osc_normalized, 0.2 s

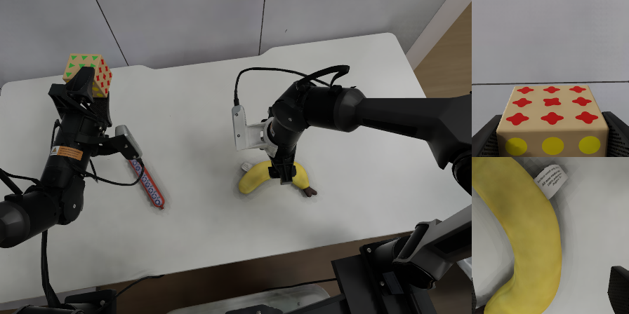R 253 -118 101, 4 4 -100, 100 -7 4, 81. L 386 202 265, 96 -26 -1, -1 -1 -100, 55. Camera 13 10 711, 38 -7 -92, -18 -98 0

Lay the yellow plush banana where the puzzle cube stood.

[-0.001, -0.005, -0.018, -0.005, 0.029, 0.054, -0.65, 0.001, 0.003, -0.001, -0.008, 0.007, -0.010, 0.70]
